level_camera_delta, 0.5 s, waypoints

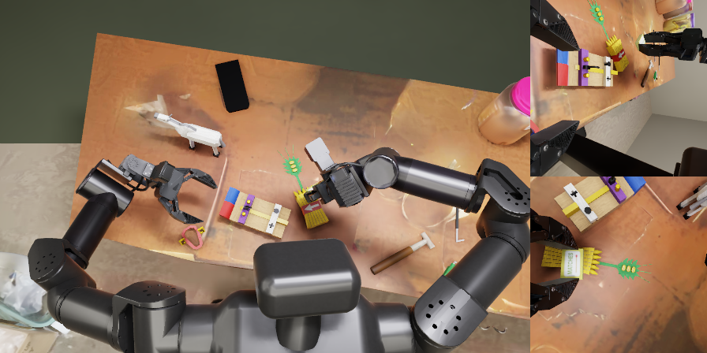R 160 1193 365, -14 96 23, 86 0 52, 44. L -137 1186 317, 81 50 -29, -34 0 -94, 99. Camera 1315, 1 95 32, 100 -1 0

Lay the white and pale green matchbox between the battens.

R369533453500439501495 L500500500500500500501
